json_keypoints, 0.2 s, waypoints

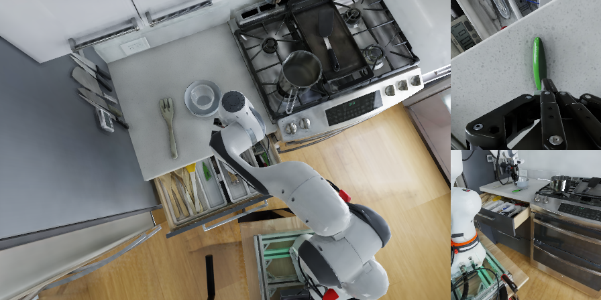R 591 321 73, 8 -1 -100, 23 97 1, 0. Camera 314 361 1017, 18 -1 -98, -11 -99 -1
{"arm": {"points": [581.8, 322.2, 193.0, 588.9, 311.1, 73.3, 593.6, 330.7, 73.5]}}

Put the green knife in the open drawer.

{"arm": {"points": [585.8, 321.3, 185.4, 590.4, 290.1, 65.7, 600.3, 349.3, 65.7]}}
